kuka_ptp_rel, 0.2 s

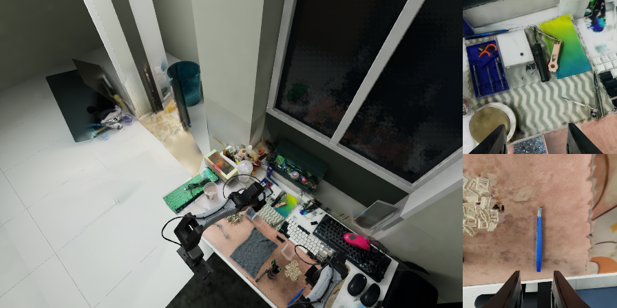R joints -2 109 88 -80 -1 3, 307 -239 106, -19 3 -98, -9 -100 -1, 24. L joints -7 90 73 -30 1 4, 431 170 191, 66 -11 -75, -19 -98 -3, 42. Camera -39 -81 1301, 41 42 -81, 71 -70 0

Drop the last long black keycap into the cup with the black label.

R: GRIP(24.4)
L: PTP_REL {A1 -2.59, A2 2.12, A3 1.07, A4 1.92, A5 -0.63, A6 -0.91}
L: GRIP(42.7)
